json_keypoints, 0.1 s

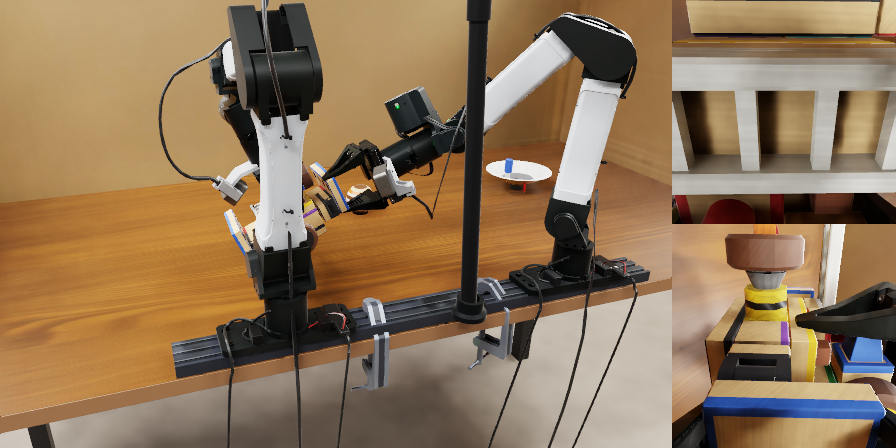R 183 108 156, 1 92 -38, 8 38 92, 64. L 200 184 141, -9 -40 -91, 100 -4 -8, 63. Camera -722 420 517, 87 -30 -40, -33 -95 -1
{"right": {"points": [181.7, -2.3, 202.0, 179.9, 92.5, 117.3, 186.9, 124.5, 194.4]}, "left": {"points": [210.2, 231.5, 250.7, 241.3, 182.0, 138.0, 158.4, 185.2, 144.4]}}

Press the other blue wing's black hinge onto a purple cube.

{"right": {"points": [183.5, 4.1, 201.0, 177.7, 105.2, 133.0, 180.9, 122.7, 172.6]}, "left": {"points": [209.7, 222.3, 257.1, 220.8, 158.3, 153.9, 178.2, 160.0, 157.2]}}
